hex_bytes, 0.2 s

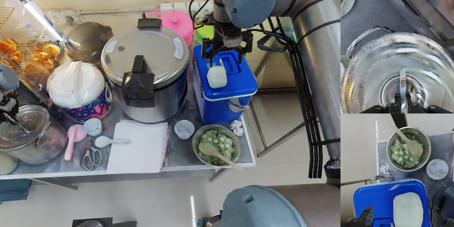R 183 450 451, 19 98 -3, -98 19 2, 87. L -646 646 335, 0 99 -10, 65 7 76, 9. Camera 874, -1 87 49, 100 1 0

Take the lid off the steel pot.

8008008008008008000047F08007937FD809804FF2
